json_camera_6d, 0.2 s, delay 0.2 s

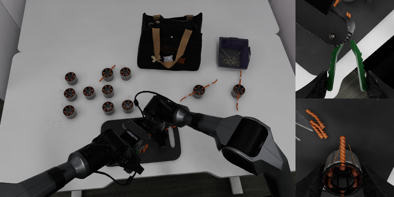R 26 125 893, 1 45 89, -29 -85 43, 46. L -65 184 772, 8 35 93, 78 57 -28, 48. Camera 897, -1 -44 -90
{"right": {"position": [0.026, 0.125, 0.893], "rotation": [-0.957, 0.265, -0.121, -0.291, -0.854, 0.431], "gripper": 0.046}, "left": {"position": [-0.065, 0.184, 0.772], "rotation": [0.626, -0.747, 0.226, 0.776, 0.567, -0.277], "gripper": 0.048}}

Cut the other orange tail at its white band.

{"right": {"position": [0.025, 0.120, 0.890], "rotation": [-0.771, -0.573, 0.279, 0.637, -0.690, 0.344], "gripper": 0.001}, "left": {"position": [-0.062, 0.180, 0.767], "rotation": [0.630, -0.748, 0.209, 0.770, 0.569, -0.288], "gripper": 0.046}}
